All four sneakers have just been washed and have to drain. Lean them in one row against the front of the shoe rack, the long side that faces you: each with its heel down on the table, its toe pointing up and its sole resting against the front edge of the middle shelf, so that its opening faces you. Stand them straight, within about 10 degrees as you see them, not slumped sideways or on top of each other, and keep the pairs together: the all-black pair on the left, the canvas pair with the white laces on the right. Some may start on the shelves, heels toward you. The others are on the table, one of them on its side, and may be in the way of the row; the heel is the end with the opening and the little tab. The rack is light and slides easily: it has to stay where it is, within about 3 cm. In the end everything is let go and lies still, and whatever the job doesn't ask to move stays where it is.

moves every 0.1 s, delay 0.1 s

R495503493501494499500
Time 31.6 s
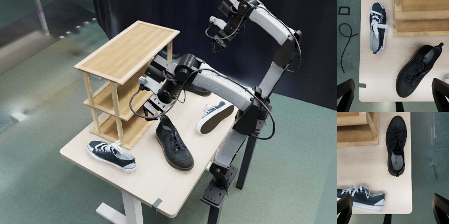C542 R555685574461589523552501586098 L483683458460588525551499586098

R491506487503489499500
R486509481504483498500
R484507478506480499500
R483506475507477499500
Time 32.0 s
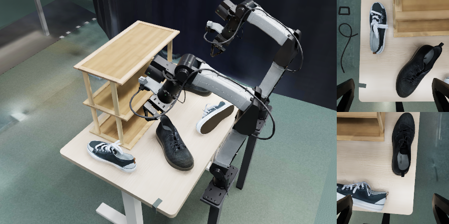C542 R551688570461590518542500591098 L483683458460588525551499586098

R483507474508476499500
R482508474508475499500
R482509474508475499500
R482508474508474499500
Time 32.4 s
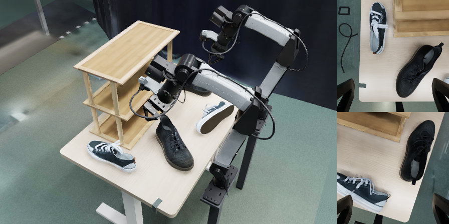C542 R545692561459590512517494598098 L483683458460588525551499586098

R482508474508474499500
R482509475508474499500
R481511475508474498500
R480513475508474498500
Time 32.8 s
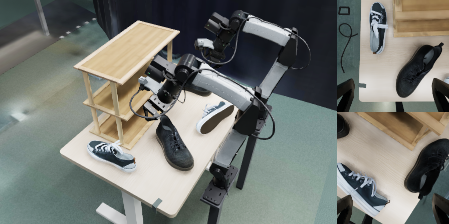C542 R539695551457590506489488599098 L483683458460588525551499586098

R479514475508474497500
R480514474507474497500
R480514474507474498500
R480514474507474498500
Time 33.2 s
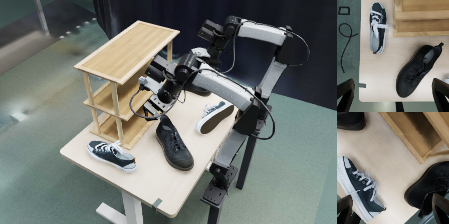C542 R533700542459591501463483591098 L483683458460588525551499586098

R480514474507474497500
R479514474507474497500
R477512474507474499500
R476507474507473501500
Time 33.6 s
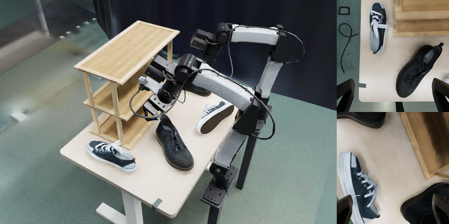C542 R527706534465594496439481577098 L483683458460588525551499586098

R476505474507473501500
R474503473507473502500
R472502473506473502500
R472502473506472502500
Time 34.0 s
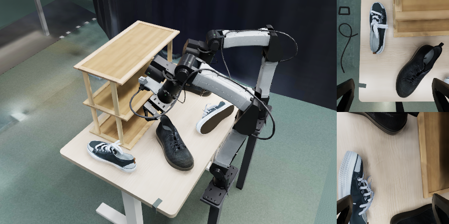C542 R522712525471595492420480556098 L483683458460588525551499586098

R473503473506472502500
R474504471506472502500
R475504471505472502500
R475504471505472501500
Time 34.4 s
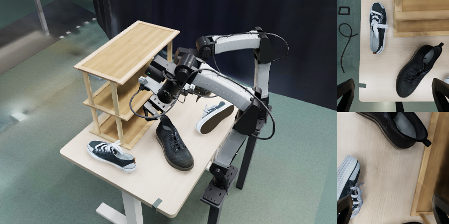C542 R515716516476596490407480531098 L483683458460588525551499586098

R476505471505472500500
R476505471505473500500 L494506488501498503500
R477505472505474501500 L488513476503496506500
R482502479503480502500 L490511476503498506500
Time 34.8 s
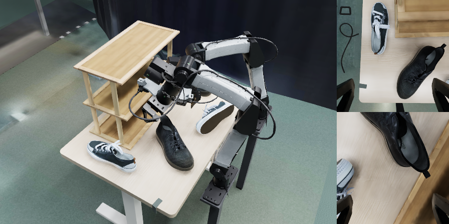C542 R508720507482598489402482504098 L481685456459588524549500587098

R483501482503481502500 L493508476504500507500
R483501482503481501500 L491508476505501509500
R482503480503481501500 L490511473504500510500
R483505479503481500500 L490512474505501510500
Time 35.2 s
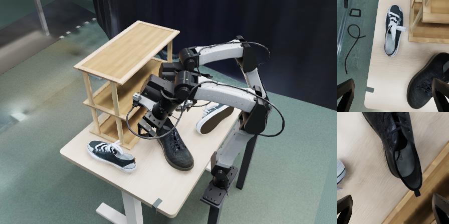C542 R504722502485598489403484485098 L475691444451584522542500591098

R484504481503483501500 L490510476505501510500
R485502483503484502500 L491508480504502509500
R488501487502487502500 L494505487504503507500
R489500489502489501500 L496502491503503507500
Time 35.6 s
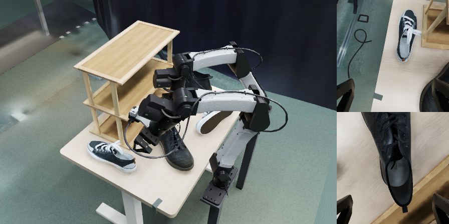C542 R500724497488599490406486469098 L471697434443579523537500593098

R490500490501491501500 L496500492503503507500
R490501490501492502500 L497499493503503506500
R492501491501493501500 L497498495502503506500
R493500492501494501500 L497498497502503505500
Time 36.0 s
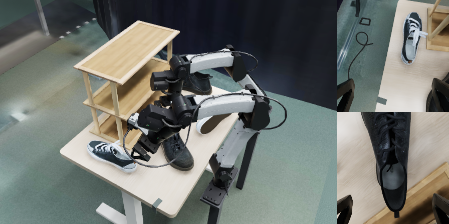C542 R498725494490599491409487462098 L469699430440576524536499593098

R493500493500494502500 L498499498502502505500
R494501493500494501500 L497499497502502505500
R494500493501494501500 L498499497502502504500
R494501492501495501500 L498497497501502504500
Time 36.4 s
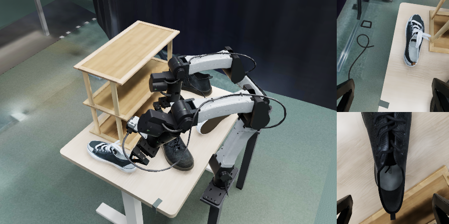C542 R497725493490599491410487458098 L468700427438574524535499593098

R495500493500496501500 L499497500501502503500
R496499495500497501500 L499497501501502503500
R495499496 L499497502501502503500
R495499496 L500497502501502502500
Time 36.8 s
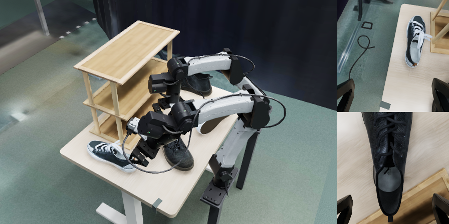C542 R497726493491599492411488456098 L467700426437573524535499594098

R496500496 L500496502501502502500
R498500497 L500496502501502502500
R499499498 L500497502
L500497502
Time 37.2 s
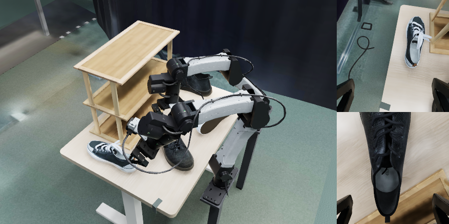C542 R496726492490599491412487454098 L467700427436573526536499593098

L500497501
L500498500
L500498500
hold
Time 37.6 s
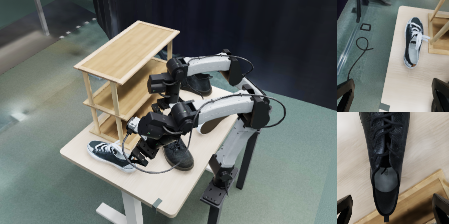C542 R496725492490599491412487454098 L467700427436572527537499593098

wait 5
R499509502500500499500
R498518504501500498500
R499533506502500494500
R501543508503500492500
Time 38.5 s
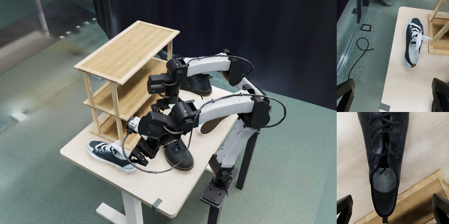C542 R495727491490599491412487454098 L467700427436572526537499593098

R502540508503500492500
R503535507502501492500
R502528507502501494500
R501526507502501495500
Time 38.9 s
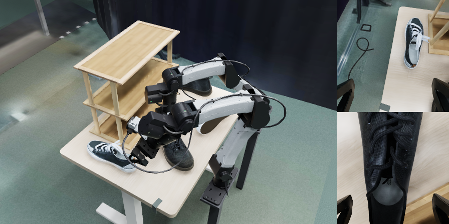C542 R495737492497600493412494453098 L467700427436572526537499593098

R502525507502501495500
R502522507502501495500
R503520507502501496500
R502517507501501496500
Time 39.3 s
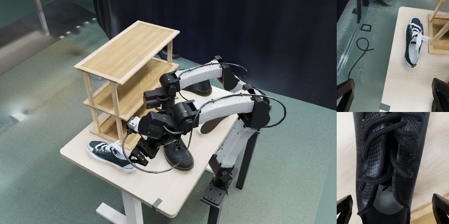C542 R495742492500600495412498453098 L467700427436572526537499593098

R502516507501501496500
R502517506501501496500
R502516506501501496500
R502512506501501497500
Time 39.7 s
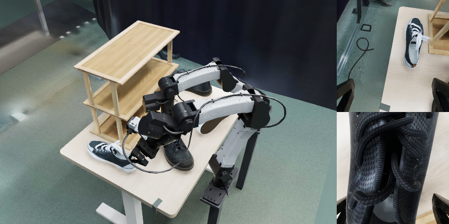C542 R496746492503600496412501453098 L467700427436572526537499593098

R501508506
R501506505
R500505505501501499486
R500505505501501499486
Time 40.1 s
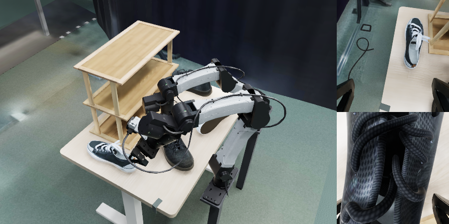C542 R496747492504600496412502453095 L467700427436572526537499593098

R500505505500501499493
R500504505
R501503505
R501504504
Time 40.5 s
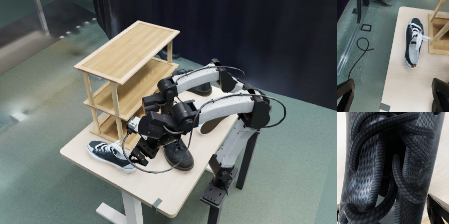C542 R496748492504600496412502453085 L467700427436572526537499593098

R501503503500501499460
R502502501500500499460
R502501501500500499460
R502501501500500499460
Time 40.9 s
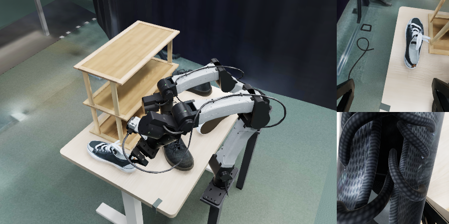C542 R495749493504600496412502453068 L467700427436572526537499593098

R502501500500500499460
R502501500500500499460
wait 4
R501492499500501501490
R501483498499502501490
R501477496497506503490
R499471493495509506490
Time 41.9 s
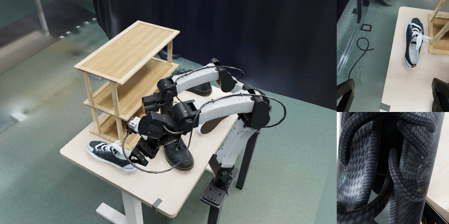C542 R496748493505600496411503454067 L467700427436572526537499593098

R496468488492514511490
R496464484490518513490
R496461481488521516490
R495460477485523517490
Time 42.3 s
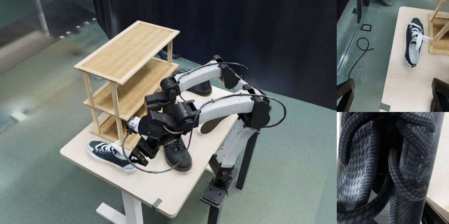C542 R497748493500600494407498464067 L467700427436572526537499593098

R495458474484524518490
R497458472483524517490
R498457471483523517490
R497456472482523517490
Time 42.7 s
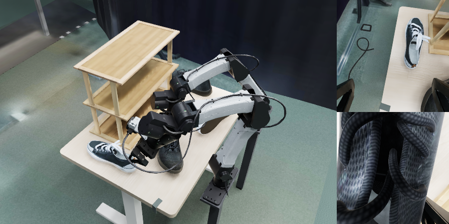C542 R496746490482598487403481486067 L467700427436572526537499593098

R496456473482523517490
R495457477483522516490
R495458482487518514490
R494459484487519514490
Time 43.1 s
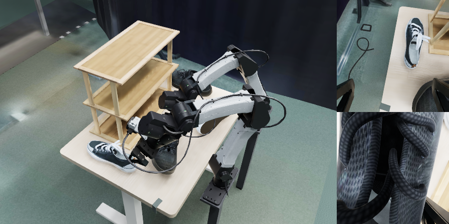C542 R497744484468593482405469508067 L467700427436572526537499593098

R491458484486520517490
R490458484484523519490
R492459484483523519490
R493461486483524518490
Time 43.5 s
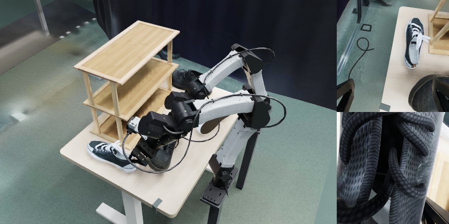C542 R496743482454587482413459528067 L467700427436572526537499593098

R493462487482524518490
R493463487481524518490
R494463486481524517490
R494465486484517513490
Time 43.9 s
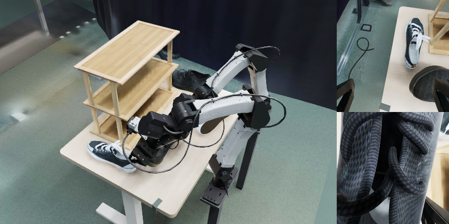C542 R495742482438578487428451549067 L467700427436572526537499593098

R495466486486511510490
R495466486488505509490
R495466485489503508490
R495467484490502508490
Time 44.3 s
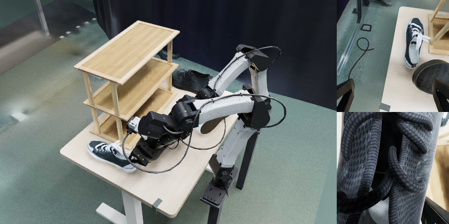C542 R495741483434575492436450559067 L467700427436572526537499593098

R495467484490501508490
R494468487492500508490
R494472494494501507490
R494481499497501505490
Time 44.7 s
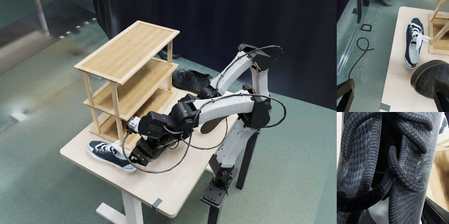C542 R495737479432572486438453562067 L467700427436572526537499593098

R495490500
R496496501
R496497500
R496497500
R496497500
R496497500
R497497500
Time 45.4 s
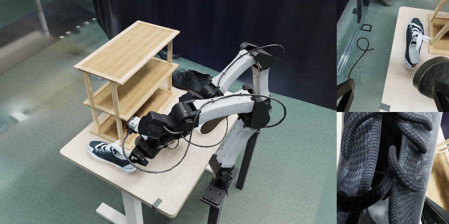C542 R494734478429569485440452564067 L467700427436572526537499593098

R498499500
hold
hold
hold
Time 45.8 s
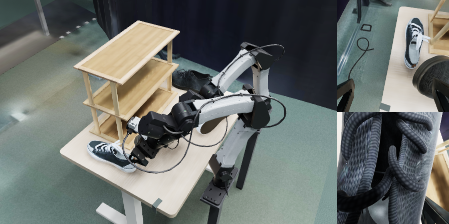C542 R494733478429569485440452564067 L467700427436572526537499593098

hold
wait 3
R500501500498505502490
R500501500496509504490
R500503501493514505490
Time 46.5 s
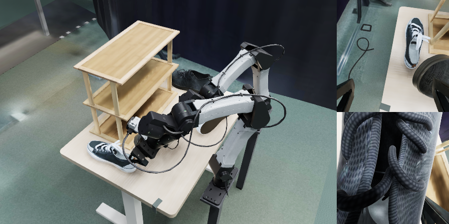C542 R493731478427567485442451565067 L467700427436572526537499593098

R505509502492517504490
R508515505491520503490
R510521508491522503490
R510522510491524503490
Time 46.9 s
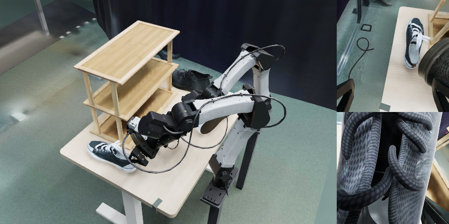C542 R491727475418556489457453577067 L467700427436572526537499593098

R509524510491524503490
R509526511491525503490
R509527513491525503490
R509525514491525504490
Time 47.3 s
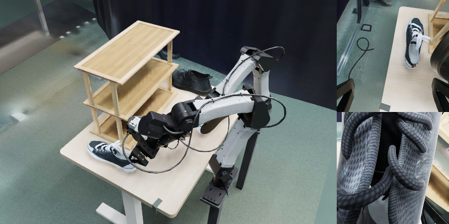C542 R491726474412548500478460589067 L467700427436572526537499593098

R508523514491526505490
R508521514491526506490
R507518513490526507490
R503511511489526508490
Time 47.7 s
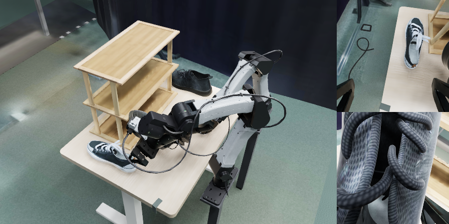C542 R492730475411543514500469595067 L467700427436572526537499593098

R499504509488526510490
R496503509488526510490
R495506509488526510490
R493512510489524509490
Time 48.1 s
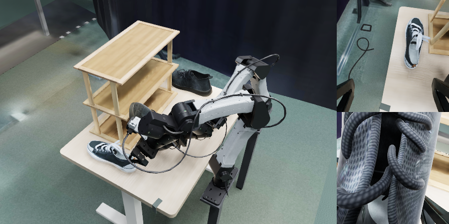C542 R490730475412539528523482596067 L467700427436572526537499593098

R491515510490521508490
R491517511492517506490
R493517512495514505490
R495517512498511503490
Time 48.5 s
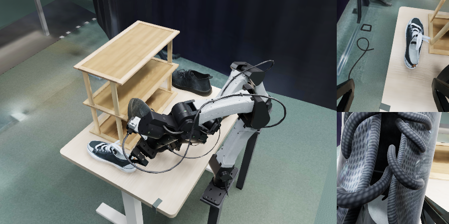C542 R486733473415537537539497592067 L467700427436572526537499593098

R497517514501510502490
R498517516503508501490
R498517517504507500490
R498517517504506500490
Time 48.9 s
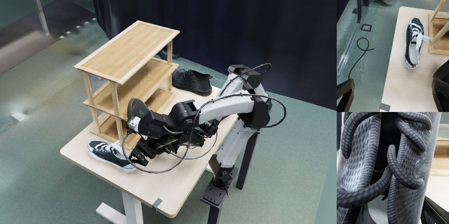C542 R484735473416537539542501591067 L467700427436572526537499593098

R498517516504506499490
R500516515505506499490
R501515513505505499490
R502512512505505499490
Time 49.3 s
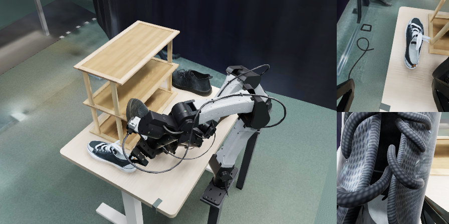C542 R483737475416537540543501590067 L467700427436572526537499593098

R503510512504505499490
R503510512504505499490
R503510512505505499490
R503509511504504499490
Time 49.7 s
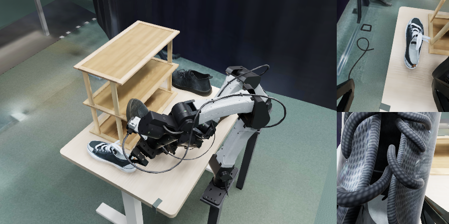C542 R483737475416537541544501590067 L467700427436572526537499593098

R502507509503503499490
R502504506
R502504504
R502504502
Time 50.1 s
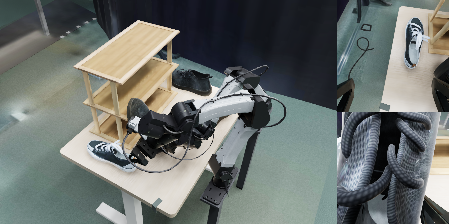C542 R483738477418536544547499588067 L467700427436572526537499593098

R502503500
R502503500
R502503500
R502503500
R502503500
R502503500
R502503500
R502503500
R502503500
R502503500
R501503500
R501503500
R501503500
R501503500
R501503500
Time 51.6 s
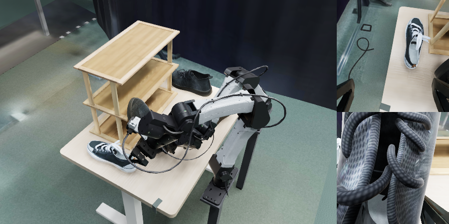C542 R483738478418535545548499588067 L467700427436572526537499593098

R501503500501499499524
R501503500501499499524
R501502500501499498520
R497497497
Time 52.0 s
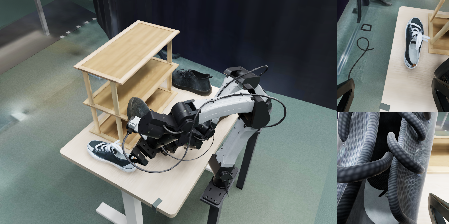C542 R484740479418536545548497588089 L467700427436572526537499593098

R497496496
R496495496
R504490492495499496500
R511484487492498491500
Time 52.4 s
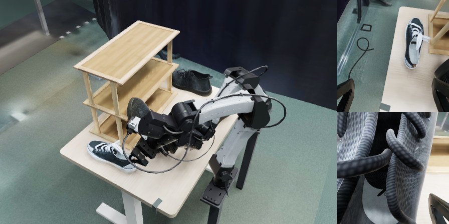C542 R485741479419537546547494588089 L467700427436572526537499593098

R516474482486497490500
R518465478481497490500
R518456475478498491500
R517449474475498492500
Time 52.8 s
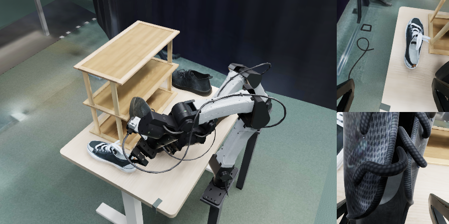C542 R492738478428554545544484589089 L467700427436572526537499593098

R517449484475499494505
R518452495476500494505
R517462510479502495500
R514469521481503497500
